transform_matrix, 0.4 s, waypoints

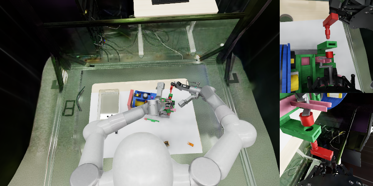R 592 -243 173, 55 73 -42, 11 43 90, 12. L 460 -201 147, 39 -51 -77, -22 -86 46, 12. Camera 30 4 1229, 43 -1 -90, -6 -100 -2
right matrix: -0.831 0.110 0.545 0.592 0.534 0.431 0.728 -0.243 -0.155 0.896 -0.416 0.173; gripper: 0.012
left matrix: 0.894 -0.219 0.391 0.460 0.012 -0.861 -0.509 -0.201 0.448 0.459 -0.767 0.147; gripper: 0.012

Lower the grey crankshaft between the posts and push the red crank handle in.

right matrix: -0.829 0.110 0.549 0.592 0.538 0.429 0.726 -0.243 -0.156 0.897 -0.415 0.173; gripper: 0.000
left matrix: 0.895 -0.218 0.389 0.459 0.010 -0.862 -0.506 -0.201 0.446 0.457 -0.769 0.147; gripper: 0.000
